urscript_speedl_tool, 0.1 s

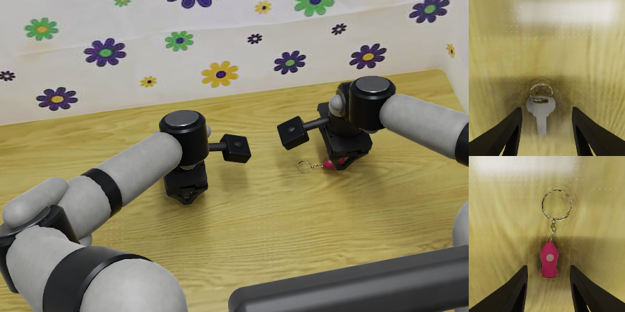R 180 1021 715, 0 100 -1, -21 1 98, 39. L -84 1029 653, 0 100 -1, 21 -1 -98, 45. Camera 1049, 0 82 57, 100 0 0

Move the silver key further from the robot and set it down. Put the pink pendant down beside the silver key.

speedl(in_tool([-0.001, 0.000, 0.021, 0.00, 0.00, 0.00]), a=5) # right
rq_move(141) # right
speedl(in_tool([0.001, 0.004, 0.016, -0.03, 0.04, -0.05]), a=5) # left
rq_move(126) # left
